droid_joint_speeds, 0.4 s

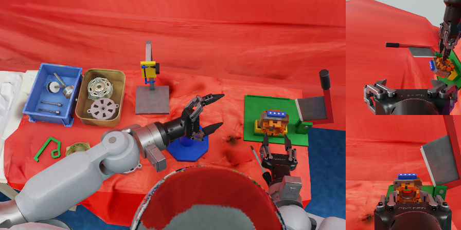R joints -40 28 -55 119 52 18 60, 460 -218 99, 95 2 -30, 2 -100 -1, 51. L joints 58 -45 11 -116 33 -5 8, 456 -54 228, 54 -84 -8, -29 -9 -95, 102. Camera -33 21 1107, 46 5 -89, 12 -99 0

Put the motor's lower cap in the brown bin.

[-0.04, -0.14, 0.04, 0.04, -0.12, 0.06, -0.13, 0.51, 0.00, 0.00, 0.00, 0.00, 0.00, 0.00, 0.00, 0.00]
